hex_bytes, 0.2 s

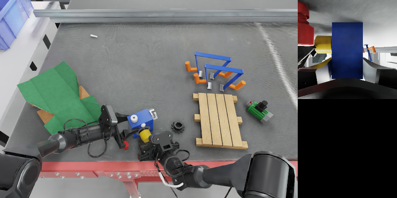R 2 716 293, -46 52 72, -89 -26 -38, 58. L -68 672 348, 86 32 40, -42 0 91, 54. Camera 746, 0 82 57, 100 1 0

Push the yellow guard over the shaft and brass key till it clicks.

78D83A74A7EC7F07C96E1800800800800800800D66
